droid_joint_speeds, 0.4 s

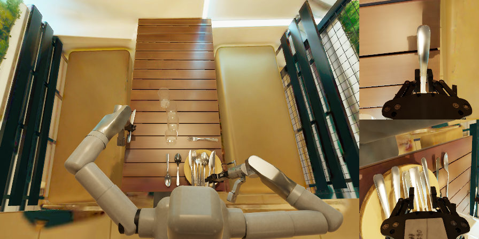R joints 94 84 -119 -129 -18 -47 30, 187 -115 110, -20 69 -69, 11 72 69, 26. L joints -104 46 129 -70 44 -64 -23, 474 360 54, 0 -1 -100, 6 100 -1, 11. Camera 68 54 1231, 39 0 -92, 4 -100 1

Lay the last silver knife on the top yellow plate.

[0.03, -0.15, 0.03, 0.10, -0.03, -0.08, -0.01, 0.43, -0.07, 0.03, 0.03, -0.12, -0.15, 0.03, -0.16, 1.00]
